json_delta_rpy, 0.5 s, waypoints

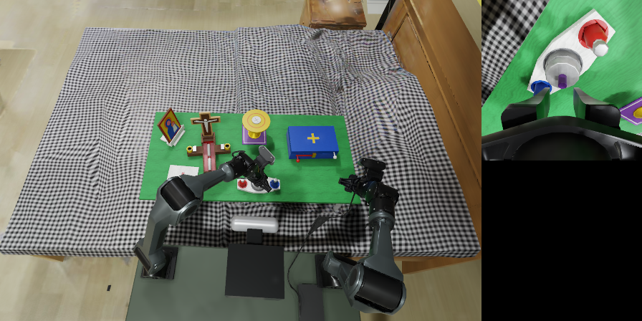R 268 -382 460, 51 -15 -85, 27 96 0, 56. L 324 -44 355, 24 -27 -93, 76 65 1, 29. Camera -138 21 1347, 47 1 -88, 5 -100 2

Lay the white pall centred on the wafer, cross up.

{"right": {"position": {"x": 0.0, "y": -0.1, "z": 0.3}, "rotation": {"roll": 0.0, "pitch": -0.1, "yaw": 0.0}, "grip": 0.66}, "left": {"position": {"x": 3.7, "y": 13.3, "z": 42.2}, "rotation": {"roll": -2.6, "pitch": -2.5, "yaw": 1.5}, "grip": 0.77}}
